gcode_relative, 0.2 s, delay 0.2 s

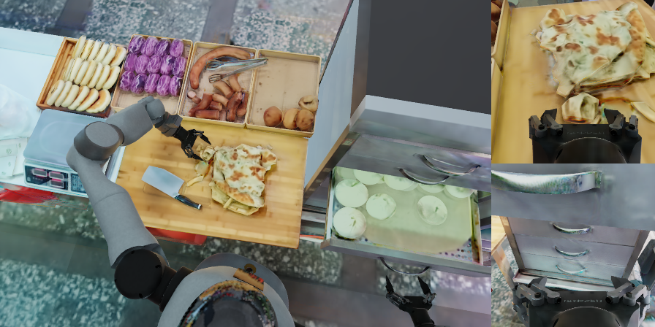R 305 -459 165, 75 31 -58, 39 -92 1, 102. L 468 365 39, 4 -66 -75, -100 -7 1, 79. Camera 95 13 1254, 31 14 -94, 42 -91 0

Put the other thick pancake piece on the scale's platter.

T2 G91 G1 X0.5 Y-1.9 Z-3.4 A0.1 B0.1 C-0.1 S77.1
